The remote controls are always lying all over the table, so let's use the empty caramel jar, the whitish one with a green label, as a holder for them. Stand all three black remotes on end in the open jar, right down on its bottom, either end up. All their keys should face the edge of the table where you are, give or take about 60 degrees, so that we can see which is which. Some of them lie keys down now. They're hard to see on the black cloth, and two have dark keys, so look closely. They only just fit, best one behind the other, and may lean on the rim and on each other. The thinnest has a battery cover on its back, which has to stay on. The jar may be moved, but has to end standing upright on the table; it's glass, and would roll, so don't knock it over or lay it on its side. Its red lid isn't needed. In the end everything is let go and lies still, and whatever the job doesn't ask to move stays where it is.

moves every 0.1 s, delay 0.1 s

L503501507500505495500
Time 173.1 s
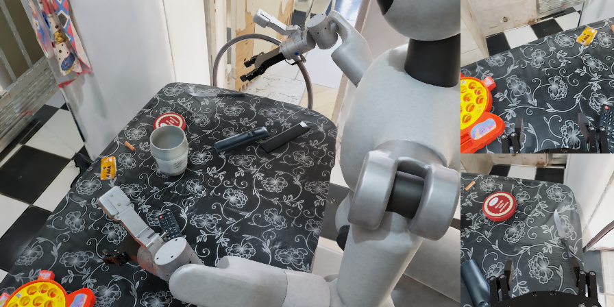C548 R507688505421560511516504599072e614680448 L441689357438559551562497579071e553681320

L506502514500511490500
L507500519498517486500
L509499522496520482500
L507497521494521483500e437459458
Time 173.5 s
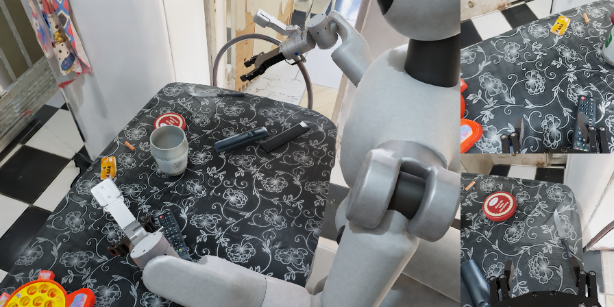C548 R507688505421560511516504599072e614680448 L445690364460569561574485565071e541675311

L506497520492522484500e436450466
L506500516488522485500
L506498519488522486500
L506506521484521490500
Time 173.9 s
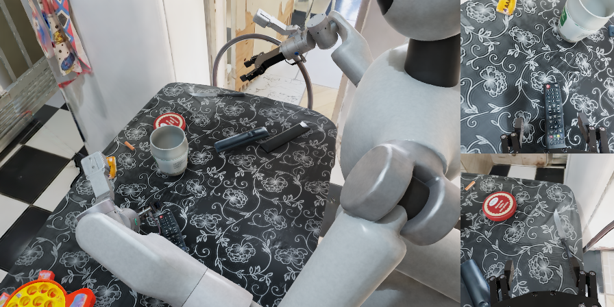C548 R507688505421560511516504599072e614680448 L450689375500580560586469540071e516656299

L506514524480520493500
L510530530479513500500e463466537
L510544534478507507500e479492543
L512550525481497511500
